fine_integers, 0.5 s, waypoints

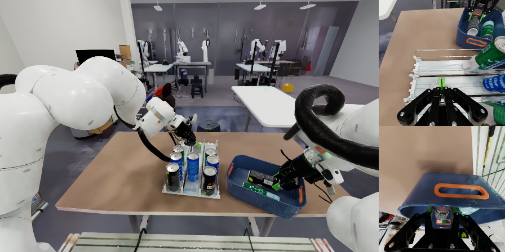R 316 -335 55, 21 45 -87, -91 41 0, 53. L 552 -16 69, -8 -70 -71, -99 11 0, 1. Camera -155 7 569, 88 3 -47, 3 -100 -1
31583,-33521,5507,-14501,22551,3833,5266,55159,-1577,6899,16551,-18416,6737,56

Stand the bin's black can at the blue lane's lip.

31625,-33393,12539,-14475,22535,3860,1234,55162,-1579,6899,16552,-18417,6739,0
